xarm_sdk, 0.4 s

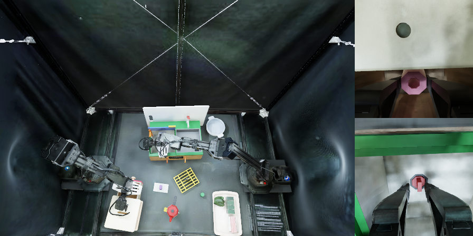R 152 85 35, 5 9 -99, 100 5 5, 20. L -91 253 42, -9 1 -100, 18 98 0, 34. Camera -219 17 1239, 44 -1 -90, 1 -100 2
right.set_servo_cartesian([151.7, 85.4, 34.9, 176.9, -4.9, 93.3])
right.set_gripper_position(263)
left.set_servo_cartesian([-91.2, 253.1, 42.3, -179.9, -5.0, 169.9])
left.set_gripper_position(438)

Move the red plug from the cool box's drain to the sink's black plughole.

right.set_servo_cartesian([156.8, 91.8, 49.1, 176.1, -7.1, 92.9])
right.set_gripper_position(261)
left.set_servo_cartesian([-91.2, 253.0, 42.3, -179.8, -5.1, 169.9])
left.set_gripper_position(0)
